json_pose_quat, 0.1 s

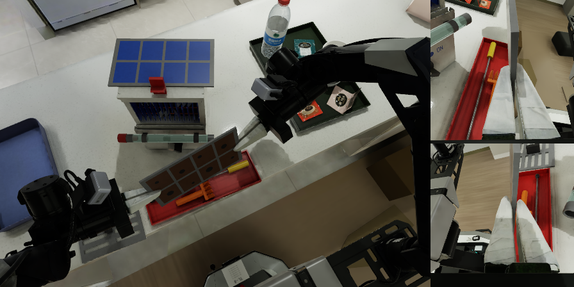R 348 -87 190, -16 94 -29, 96 8 -27, 4. L 328 114 183, 3 -98 -21, -96 -9 28, 4. Camera 174 48 717, 34 -16 -93, -42 -91 0
{"right": {"position": [0.348, -0.087, 0.190], "rotation": [0.508, -0.600, -0.532, -0.314], "gripper": 0.004}, "left": {"position": [0.328, 0.114, 0.183], "rotation": [0.499, 0.629, -0.455, 0.385], "gripper": 0.004}}

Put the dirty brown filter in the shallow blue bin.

{"right": {"gripper": 0.030}, "left": {"position": [0.329, 0.114, 0.183], "rotation": [0.500, 0.630, -0.452, 0.385], "gripper": 0.000}}
